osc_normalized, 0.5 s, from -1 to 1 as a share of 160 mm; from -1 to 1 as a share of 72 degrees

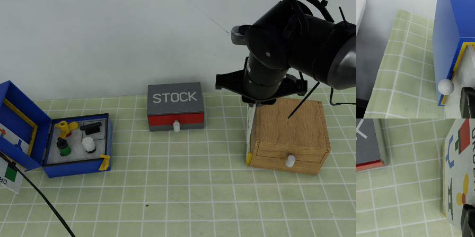R 425 -92 183, 41 -8 -91, -18 -98 1, 4. L 328 414 144, 87 -5 -48, 12 -94 31, 4. Camera 24 42 581, 67 2 -74, -1 -100 -4

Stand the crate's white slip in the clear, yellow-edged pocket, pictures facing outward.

[0.000, -0.001, -0.002, -0.001, 0.002, -0.001, 1.00, 0.000, 0.000, 0.000, 0.000, 0.000, 0.000, 1.00]
